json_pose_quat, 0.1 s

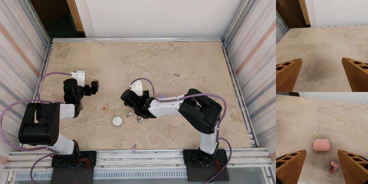R 316 19 59, 77 12 -62, 17 -99 2, 76. L 383 282 92, 90 -9 -43, -10 -100 1, 93. Camera -177 17 950, 49 -1 -87, -2 -100 1
{"right": {"position": [0.316, 0.019, 0.059], "rotation": [0.030, -0.897, -0.080, -0.434], "gripper": 0.076}, "left": {"position": [0.383, 0.282, 0.092], "rotation": [0.030, 0.844, -0.039, 0.533], "gripper": 0.093}}

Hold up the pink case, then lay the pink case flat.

{"right": {"position": [0.325, 0.025, 0.043], "rotation": [0.038, -0.896, -0.093, -0.433], "gripper": 0.075}}
